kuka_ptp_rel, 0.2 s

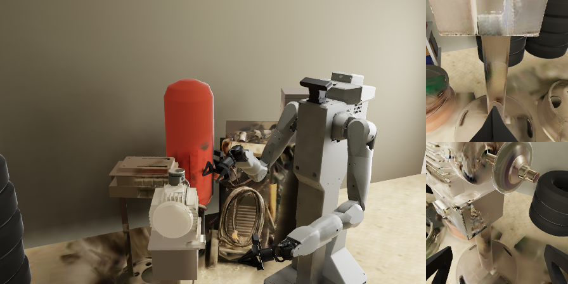R joints -23 -15 19 110 -35 -54 -26, 708 -121 1253, 93 13 -33, 15 -99 2, 89. L joints 21 16 -10 -68 9 9 35, 778 185 987, 77 -58 -26, -60 -80 0, 0. Torso joints -187. Base. Camera 1703 1190 2038, -57 -74 -34, -79 61 0

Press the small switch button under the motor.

R: PTP_REL {A1 -5.89, A2 0.00, A3 2.37, A4 -1.49, A5 -4.31, A6 0.00, A7 -3.01}
R: GRIP(90.0)
L: PTP_REL {A1 2.09, A2 -0.49, A3 -0.35, A4 -0.45, A5 -0.19, A6 2.54, A7 0.00}
